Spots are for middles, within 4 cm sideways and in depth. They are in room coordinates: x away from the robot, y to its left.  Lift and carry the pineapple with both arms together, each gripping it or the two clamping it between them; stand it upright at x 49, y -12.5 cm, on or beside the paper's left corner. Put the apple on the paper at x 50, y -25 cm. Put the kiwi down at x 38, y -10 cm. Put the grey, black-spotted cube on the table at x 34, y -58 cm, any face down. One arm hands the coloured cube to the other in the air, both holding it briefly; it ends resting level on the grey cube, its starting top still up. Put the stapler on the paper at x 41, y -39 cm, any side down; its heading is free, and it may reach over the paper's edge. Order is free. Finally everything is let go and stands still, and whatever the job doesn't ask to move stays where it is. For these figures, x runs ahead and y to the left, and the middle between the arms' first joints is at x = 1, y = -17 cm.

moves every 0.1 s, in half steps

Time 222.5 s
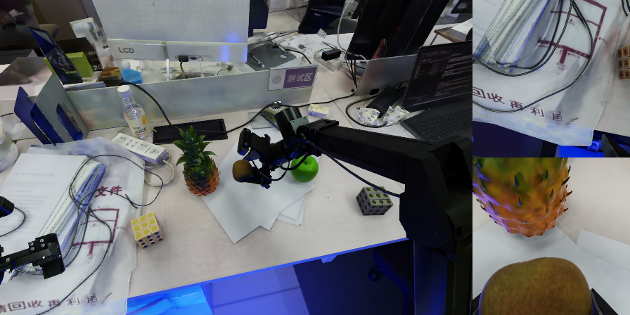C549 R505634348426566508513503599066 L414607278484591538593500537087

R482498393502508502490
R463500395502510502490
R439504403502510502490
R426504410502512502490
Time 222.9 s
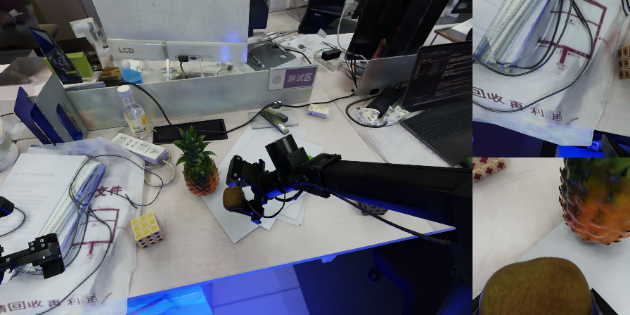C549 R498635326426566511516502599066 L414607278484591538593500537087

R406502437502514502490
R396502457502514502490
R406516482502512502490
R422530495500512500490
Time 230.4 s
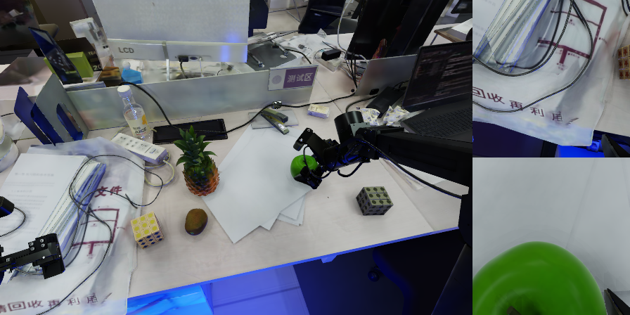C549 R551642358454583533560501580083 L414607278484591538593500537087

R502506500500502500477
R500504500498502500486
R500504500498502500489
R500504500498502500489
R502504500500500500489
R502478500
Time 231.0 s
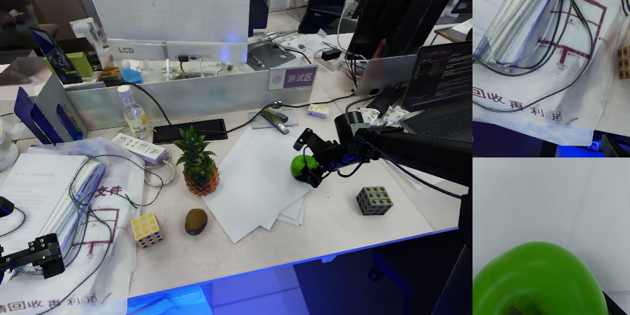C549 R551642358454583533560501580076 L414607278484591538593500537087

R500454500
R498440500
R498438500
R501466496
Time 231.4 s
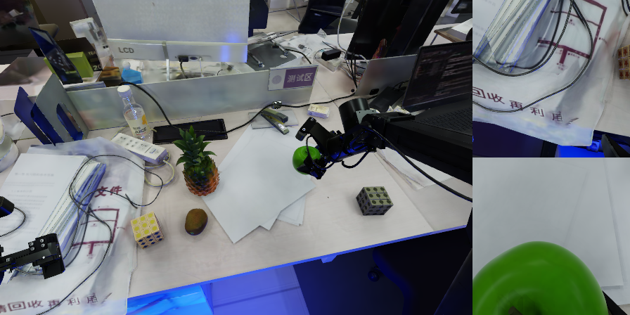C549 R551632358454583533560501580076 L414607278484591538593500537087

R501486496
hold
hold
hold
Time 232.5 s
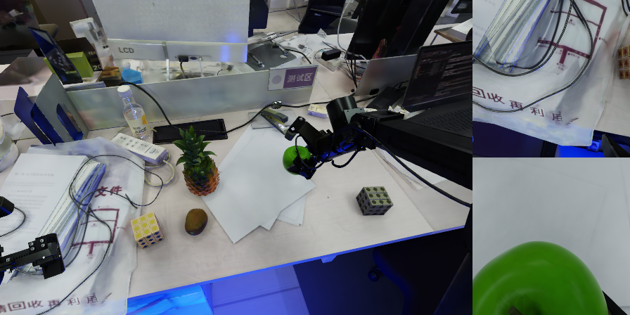C549 R540631357454582532558501581076 L414607278484591538593500537087

R388510499
R384512498498506498490
R390512499500508498490
R398512499500506498490
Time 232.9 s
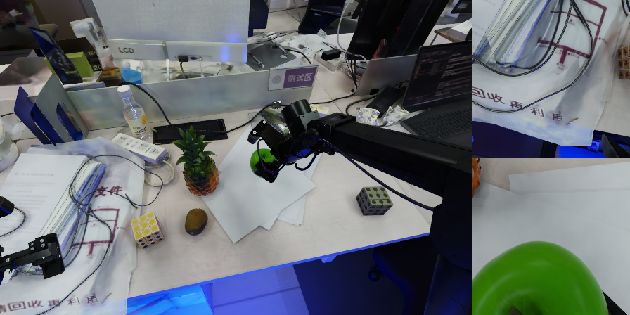C549 R518632355454583532558501581076 L414607278484591538593500537087

R424526504500506500490
R444538503500506500490
R475548505500506498490
R492546509502506498490
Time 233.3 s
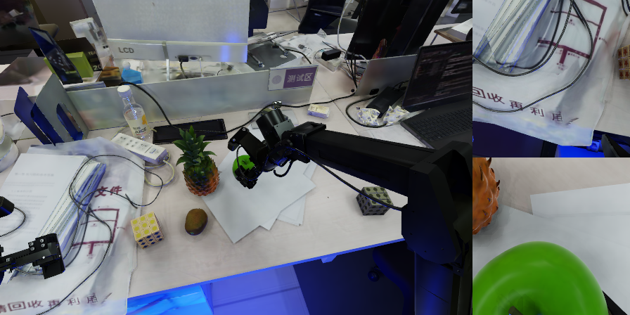C549 R508639354454583531558502581076 L414607278484591538593500537087

R500536508
R503528507
R503516507
R503510507
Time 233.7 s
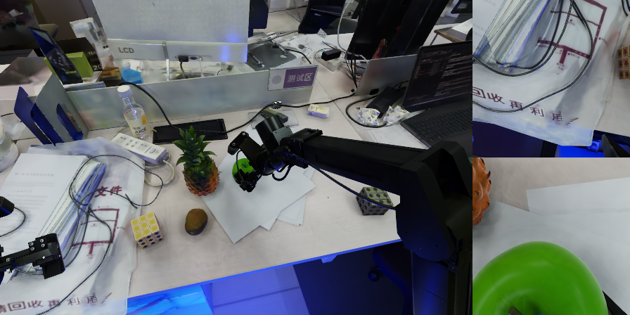C549 R508642354454583532559501581076 L414607278484591538593500537087

R503508505
R505508505
R505508505
R503508505
R503508505
R503508505
R503508505
R503508505
R504506503
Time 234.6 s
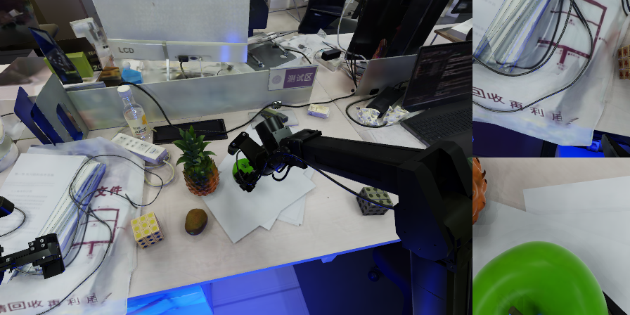C549 R508643355455583533560501580076 L414607278484591538593500537087

R502504500
hold
hold
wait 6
R502502500500500500514 L515508519494498497500
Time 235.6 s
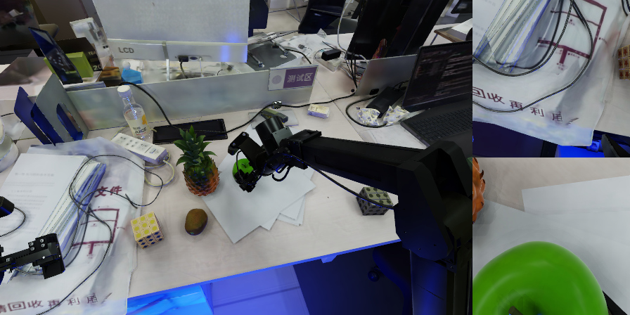C549 R508643355455583533560501580077 L415607279485591538593500537087

R502502500500500500513 L530514536489496494500
R512482492498500500510 L551526561480492490500
R519460485 L565532576474488489500
R535428488504502503500 L575538586470486488500
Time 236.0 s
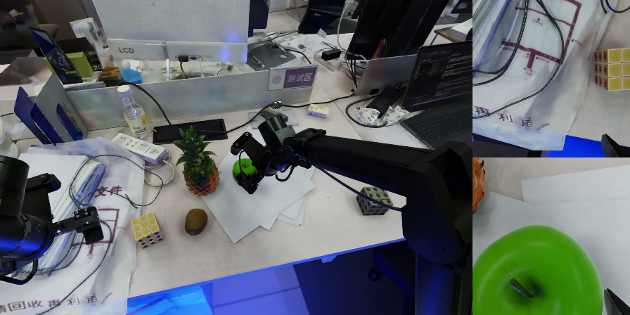C549 R511640353456584533561501579087 L425612292491596525592499539087

R543408498507502507500 L577538586470484488500
R548414534512506512500 L569536576472486488500
R551426565515510515500 L563532565474488489500
R552444590517514518500 L553524551478490490500
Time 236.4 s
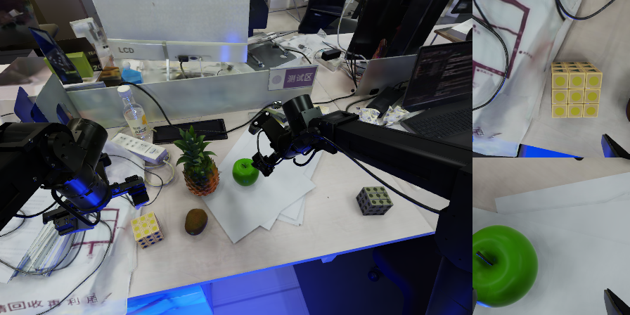C549 R521626361454578542567499574087 L438619308496600508589500545087

R550450599521514520500 L545520539479492492500
R552466602521512520500 L532514525485494495500
R552474602521512520500 L522510514489494496500
R551480604520512522500 L510502502493496497500
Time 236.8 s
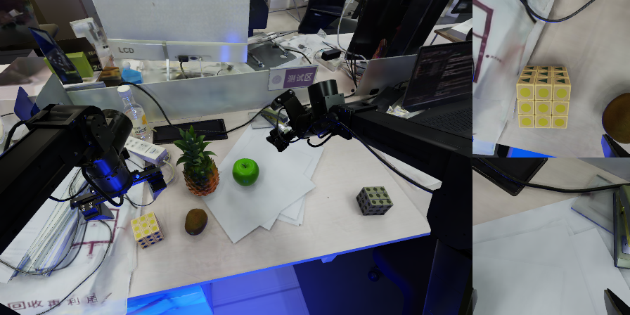C549 R533622381452568556575499566087 L444622314499600500588500547087

R551486606522514523500 L503500496
R547496595521512520500 L501498494
R540500585519510518500 L501498494
R529502569517508516500 L501500494
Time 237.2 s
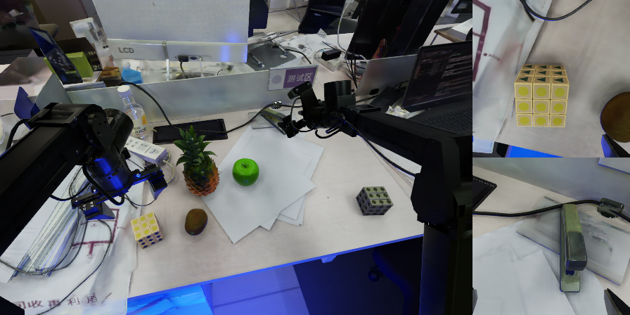C549 R544625397452557567581501558087 L444622314500600499588500548087

R521504557516506513500 L501500494
R512500541512504511500 L501500496
R504496529511500508500 L501500496
R499488516509498506500 L501500494
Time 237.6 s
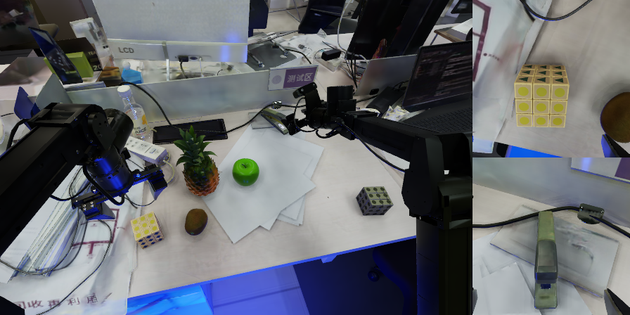C549 R547628404452551571583502555087 L444622314500600499588500548087

R495486507506498503500 L499498494
R495484505 L499498496
R495486503 L501498496
R495488503 L501498494
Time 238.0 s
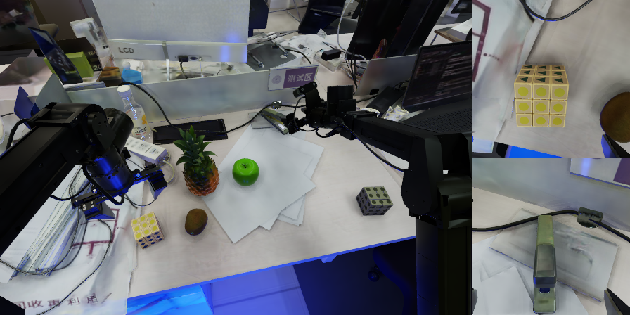C549 R547628405452550572583502555087 L444622314500600499588500548087

R496490501 L501500494
R496490501 L499500494
R496490501 L499500494
R495490503 L501500494
R497490504 L501500494
R498490502 L499500494
R496494501 L501500494
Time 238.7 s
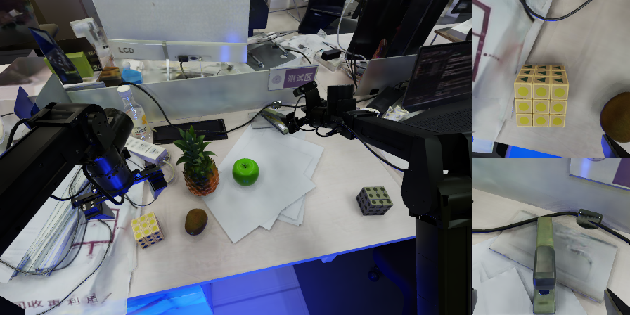C549 R547627405452550572583502555087 L444622314500600499588500548087

R496494501 L501500494
R496494501 L499500494
R498494502 L499500494
R498494502 L501500494
R498494500 L501500496
R496496499 L501500496
R496496499 L501498496
R496496499 L501500496
R498494502 L499500496
R498496500 L501500494
R498496500 L501500494
R507508485502496500494 L502524492
R518520471502496500494 L502548492
R513534484504496501489 L503568494500500500494
R500532508508498502492 L504574499502500500494
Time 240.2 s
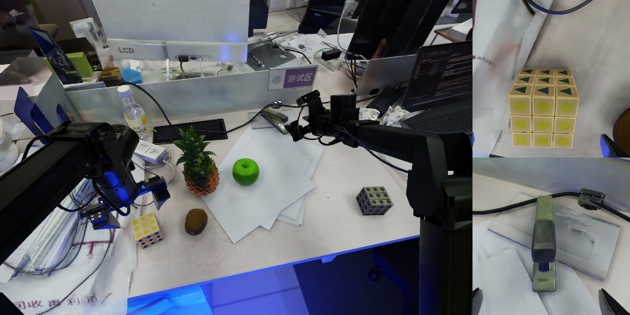C549 R550633402451550571583503555078 L444632312500600497588502548083

R485528524508496502493 L504564501504500501493
R479532524 L502552502
R479514522 L499536504
R484502519 L500526502
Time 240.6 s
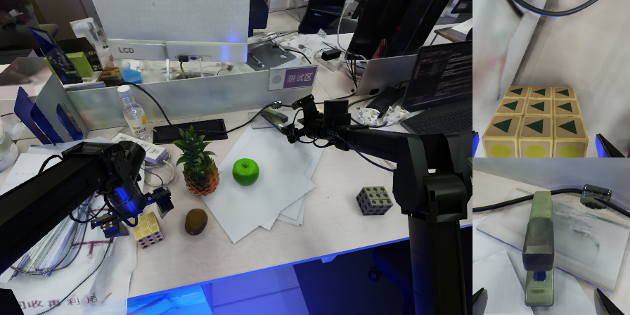C549 R547639405450550571582502556073 L445642312500600499588500548078

R491498513502500500479 L500514500500498500490
R497498506502500500479 L498506498498498500490
R500498502500500500488 L498502498498500500494
hold
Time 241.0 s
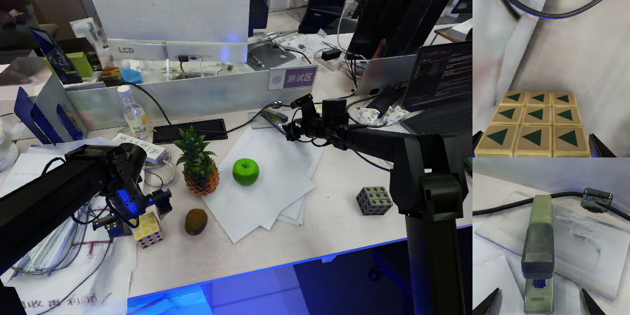C549 R546639406450549571583502556053 L445643313500600499588500548069

hold
hold
hold
R500498502502500500460 L500500498500500500476
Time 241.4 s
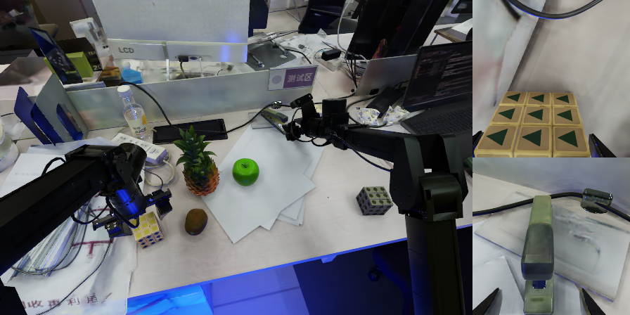C549 R546639407450549571583502556046 L445643313500600499588500548064

R500500500502500500460 L500500498500498500476
R500498500502500500470 L500500498500498502486
R500500500500500500489 L498500498500500502489
L498500498500500500489
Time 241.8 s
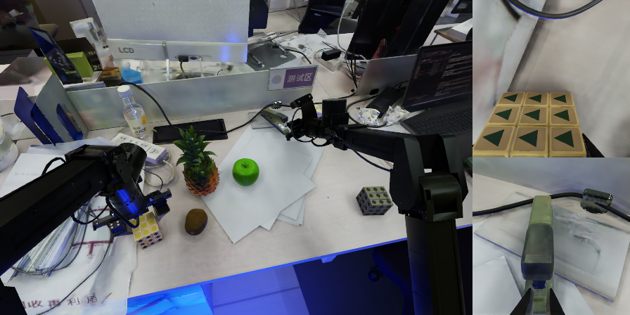C549 R546639407450549571583502556010 L445643313500600499588500548056

L498500498500500500489
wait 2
R500472500 L498474498
R500448500 L500450498
R500432500 L500434498
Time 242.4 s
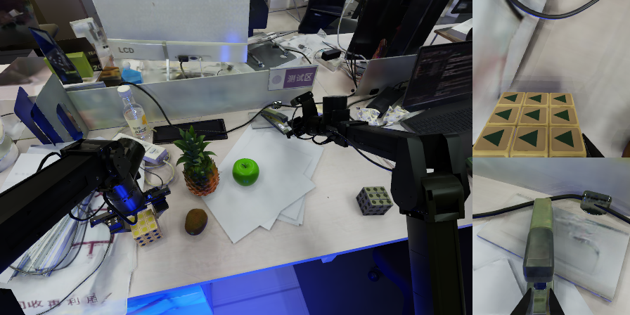C549 R546636407450550571583503556009 L445638313500600499588500548056

R500426502 L500436498
R500456500 L499462496
R501482496 L499484496
R499494496 L500494498
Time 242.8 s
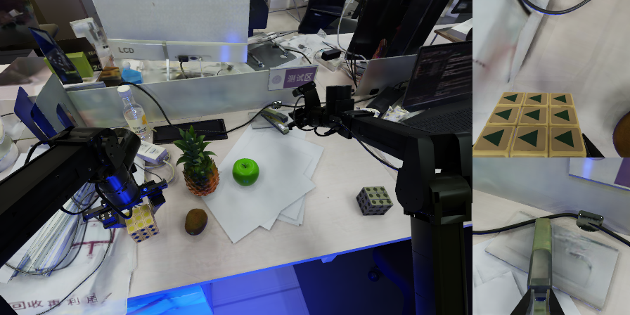C549 R546629407450549571583502556009 L445633312500600498588501548056

R498492498 L500494500
R500492498 L500494500
R500492498 L500494500
R498492498 L500494500
R498492498 L500494500
R500492498 L500494500
R500492498 L500494500
R500492498 L500496502
R498492500
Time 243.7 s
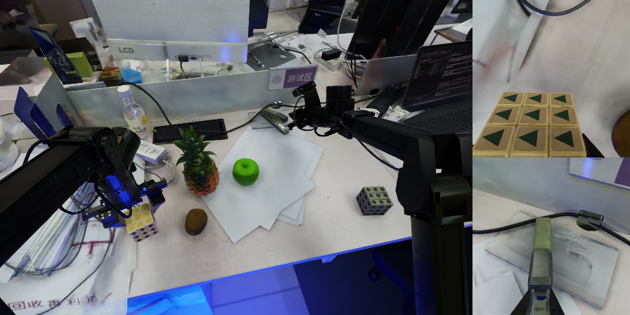C549 R546629407450550571583502556009 L445632313500600499588500548056

R498494500
R498496500
R500496500
R500496500
R500496500
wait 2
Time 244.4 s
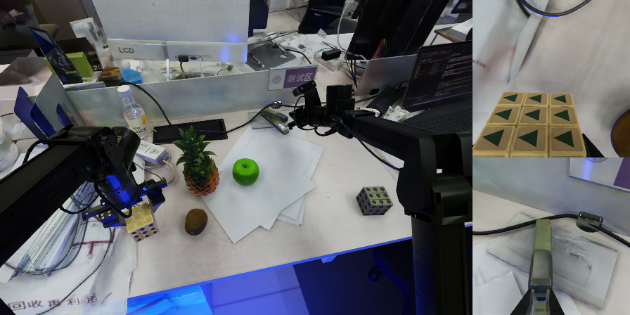C549 R546628407450549571583502556009 L445632313500600499588500548056

hold
hold
hold
R500500500500500500540
R500500500500500500540
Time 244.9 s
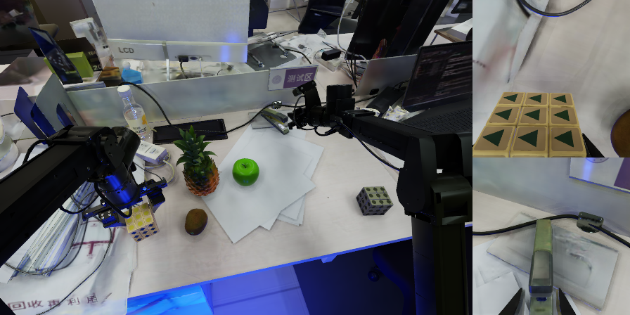C549 R546628407450549571583502556031 L445632313500600499588500548056

R500500500500500500540
R500500500500500500531
R500500500500500500519
R500500500500500500507
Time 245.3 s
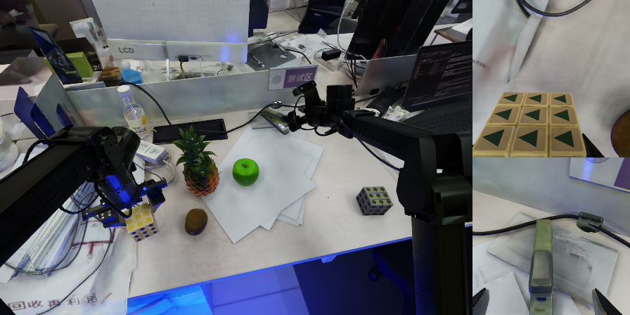C549 R546628407450549571583502556071 L445632313500600499588500548056

hold
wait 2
R487512514500504500500
R475524526500506500500
R466544538500506498500
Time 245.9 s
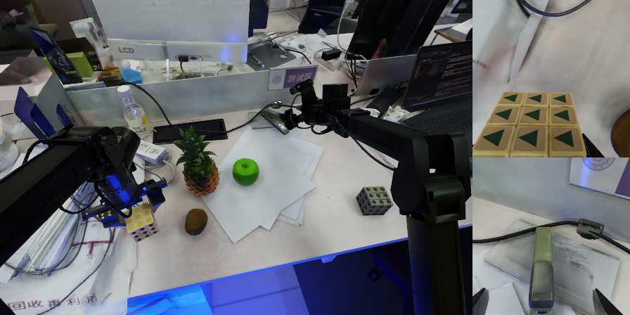C549 R543629410451548573583502555071 L445632313500600499588500548056

R467560545498506498500
R478552541
R483542533
R489530524
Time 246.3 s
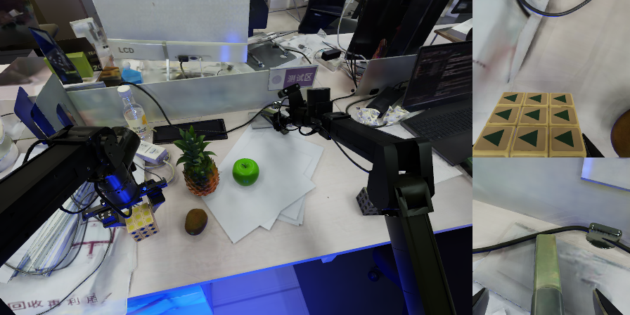C549 R537636417452548573584501555071 L445632313500600499588500548056

R494526519
R498522510496502499481
R501516504496502499481
R504514501498502500488
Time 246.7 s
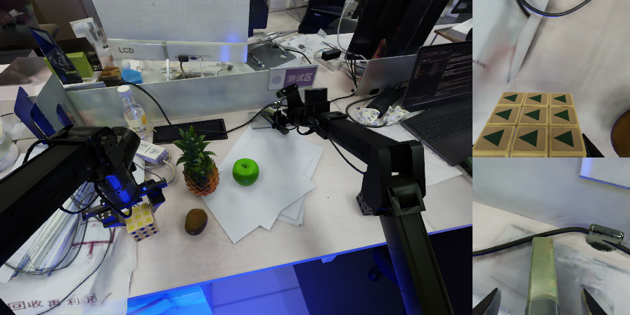C549 R537638418452548573584501554054 L445632313500600499588500548056

R504512501
R502512500
R502508502
R502508502
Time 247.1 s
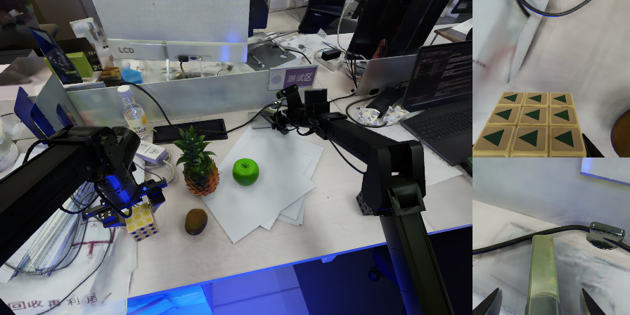C549 R537638418452549573584501554053 L445632313500600499588500548056

R502508502500502500460
R504508503500502500460
R504508503498502500470
R502510500498502500488
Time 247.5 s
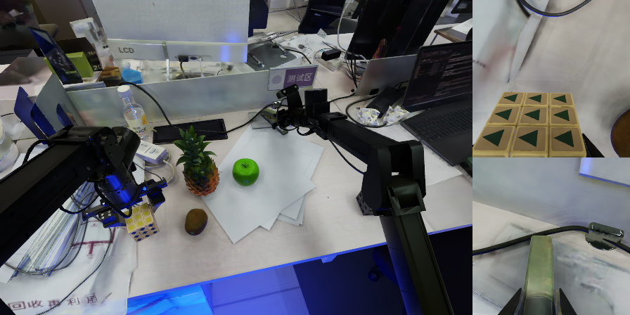C549 R537638418452549573584501554022 L445632313500600499588500548056

R502510500498502500488
R502510502498502500488
R502494500
R502480500
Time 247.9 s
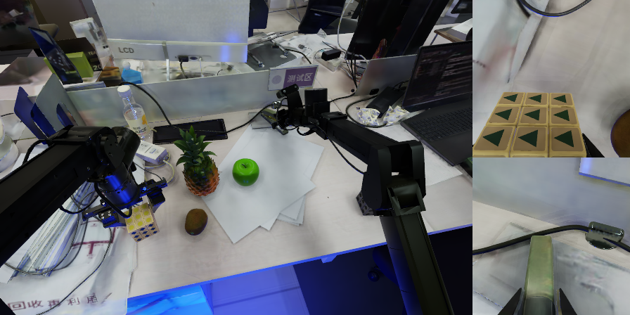C549 R537638418452549573584502554022 L445632313500600499588500548056

R505462497
R505446495
R505440497
R502442498508500502490
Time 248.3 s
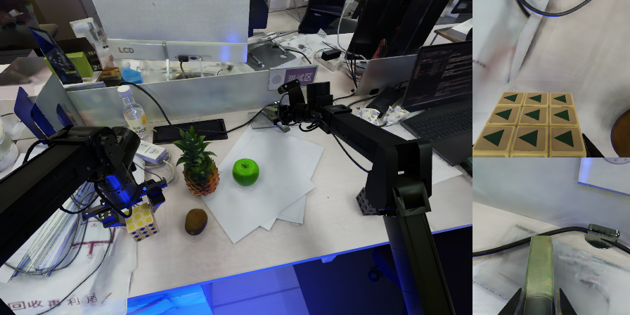C549 R538633416453551572584503554022 L445632313500600499588500548056

R502460500506500501490
R500476502
R499486504
R499484506
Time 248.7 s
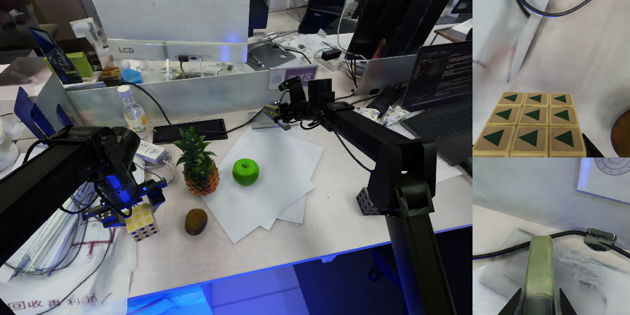C549 R538631416453552572584503553022 L445632313500600499588500548056

R499482506506500501490
R499484506506500501490
R499484506506500501490
R499484506506500501490
R499484506506500501490
R499486506
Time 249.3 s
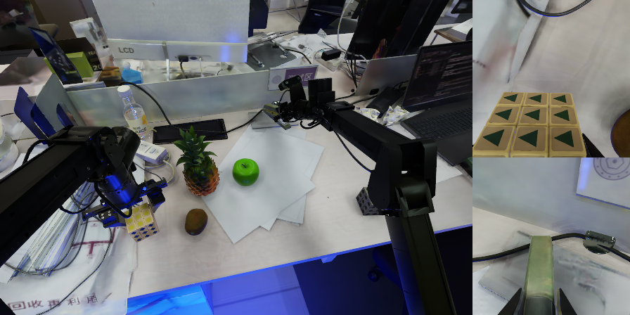C549 R538630416453551572584503554022 L445632313500600499588500548056

R499488504
R502490502
R500492502
R500492502
R500492502
R500492502
R500492502
R500492502
R500492502
R500492502
R500492502
R500494502
R500496500
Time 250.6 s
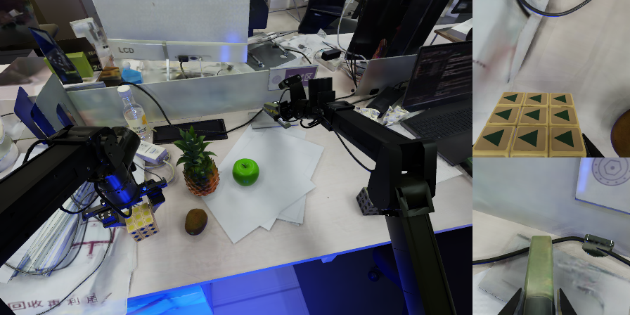C549 R538629416453550573584502554022 L445632313500600499588500548056

hold
hold
hold
hold
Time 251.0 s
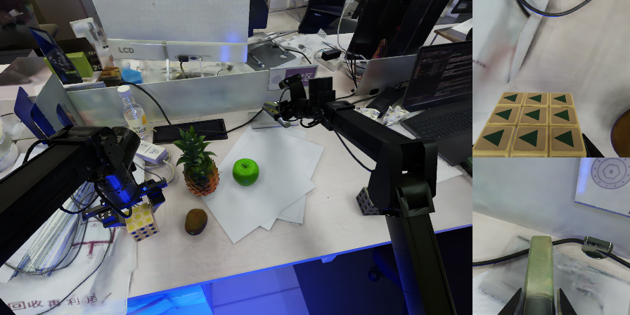C549 R538629417453549573584502554022 L445632313500600499588500548056

hold
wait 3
R501500476500504500490 L519498485
R503502452500508500490 L536494472
R507500420502516498490 L564488453
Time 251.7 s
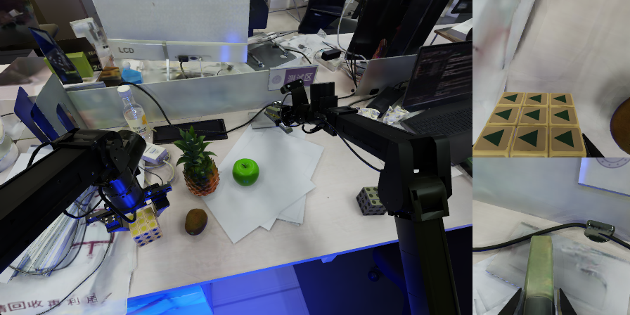C549 R539630409455551573586502551022 L449631309500600498588501547056

R506496397504520501490 L580484442
R507496381504524501490 L600482446500500500490
R511498378506526501490 L608482456
R516500377506528501490 L614484471
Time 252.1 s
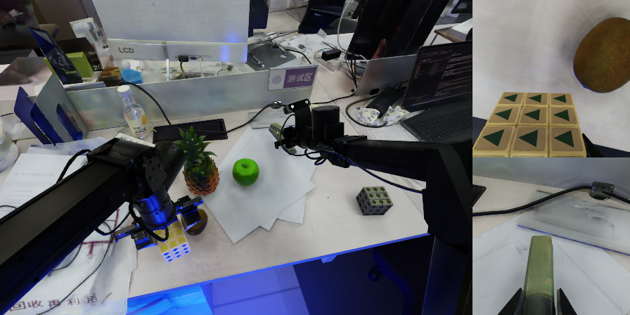C549 R540630384465551579592501540022 L469628300501600499589500545056

R516502375504530501490 L613482485500498500490
R517504373502530500490 L601488503
R517506373502530500490 L589490511
R519508379502530500490 L571492514
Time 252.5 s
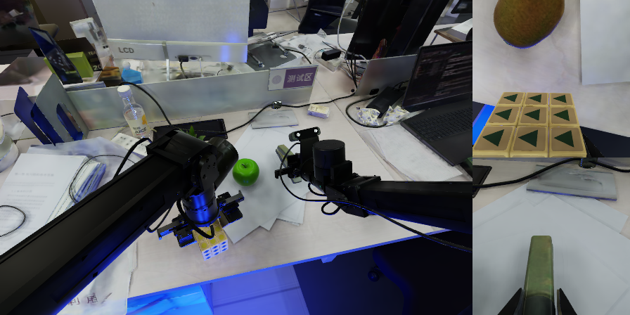C549 R541630358478550584597500526022 L489625301501600500589499545056

R520510386502530500490 L557494513499498504490
R520520406502526500490 L539498510
R519532422500522500490 L526500505
R514546458498516498490 L510500502
